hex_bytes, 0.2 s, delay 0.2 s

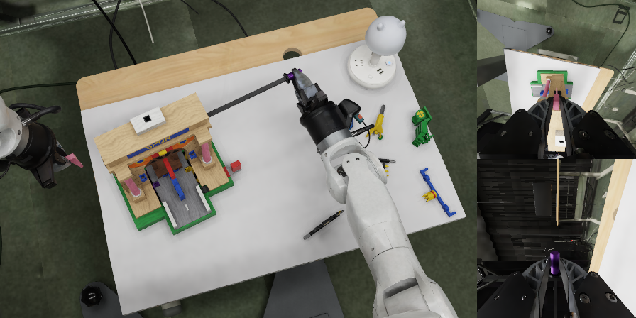R 117 1018 524, -44 0 90, 0 100 0, 14. L -312 924 313, 24 97 11, -44 1 90, 10. Camera 1230, 0 95 32, 100 0 0

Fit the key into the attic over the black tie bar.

7268007FD800800800FFF800800800800800800FFF
